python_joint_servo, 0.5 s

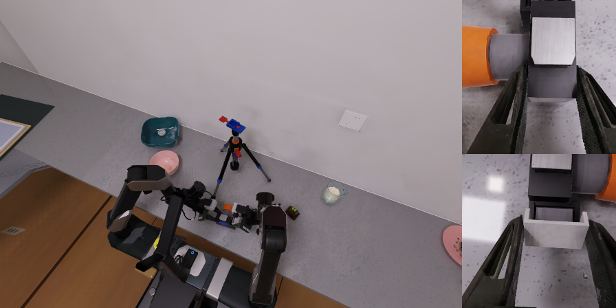R joints 19 104 -44 14 39 -73, 228 -136 76, -8 67 -74, 99 11 0, 42. L joints -51 119 -38 -43 -23 24, 214 -47 57, 8 -82 -56, -100 -9 0, 32. Camera -161 -277 1152, 54 24 -81, 41 -91 0
right.servo_j([0.326, 1.815, -0.777, 0.241, 0.674, -1.277])
right.gripper.move(0.042)
left.servo_j([-0.886, 2.071, -0.665, -0.755, -0.397, 0.415])
left.gripper.move(0.032)

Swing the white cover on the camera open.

right.servo_j([0.279, 1.822, -0.756, 0.239, 0.706, -1.306])
right.gripper.move(0.037)
left.servo_j([-0.886, 2.071, -0.665, -0.755, -0.396, 0.413])
left.gripper.move(0.000)
